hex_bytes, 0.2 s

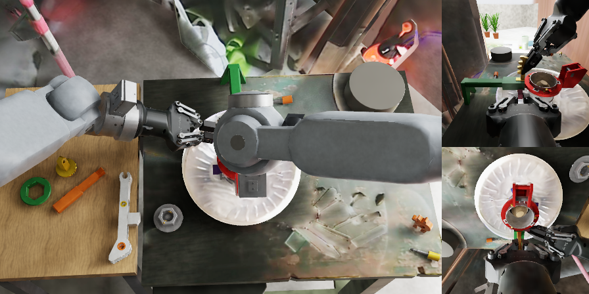R 35 862 458, -3 86 52, -100 -1 -4, 9. L 7 912 468, 88 47 7, 7 2 -100, 12. Camera 959, 0 90 44, 100 0 0

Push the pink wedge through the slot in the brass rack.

80B7FE8007FE7F17F2C5F8058028097F07FD80BBC8
